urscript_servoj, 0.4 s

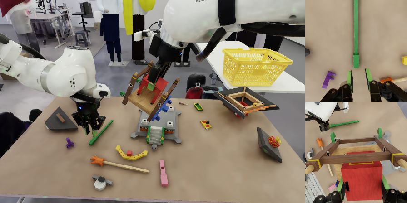R joints 27 -5 14 -113 11 126 -27, 441 16 281, 14 29 -95, 91 -42 0, 69. L joints -20 -12 1 -146 1 129 -6, 392 276 65, -8 3 -100, -22 -97 -1, 30. Camera -101 18 577, 82 1 -57, 3 -100 2
servoj([0.4659, -0.0889, 0.2359, -1.9716, 0.1919, 2.1990, -0.4714]) # right
rq_move(55) # right
servoj([-0.3484, -0.2053, 0.0161, -2.5434, 0.0199, 2.2581, -0.1065]) # left
rq_move(167) # left

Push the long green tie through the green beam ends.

rq_move(172) # right
servoj([-0.3548, -0.2668, 0.0326, -2.6521, 0.0367, 2.3910, 0.0024]) # left
rq_move(168) # left
